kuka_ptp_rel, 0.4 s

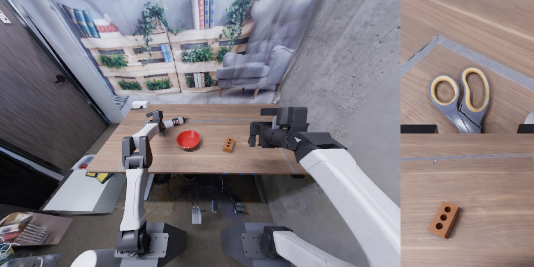R joints 0 72 72 -40 0 1, 341 -250 233, 76 0 -65, -1 -100 -1, 74. L joints 4 152 127 -15 -24 -19, 651 346 13, 68 44 -59, 55 -84 0, 20. Camera 19 8 642, 68 1 -73, 0 -100 -2

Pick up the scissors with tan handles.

R: PTP_REL {A1 0.37, A2 0.91, A3 0.35, A4 0.10, A5 -1.53, A6 1.71}
R: GRIP(55.3)
L: PTP_REL {A1 0.41, A2 -4.69, A3 -1.76, A4 -2.53, A5 0.26, A6 0.37}
L: GRIP(0.0)
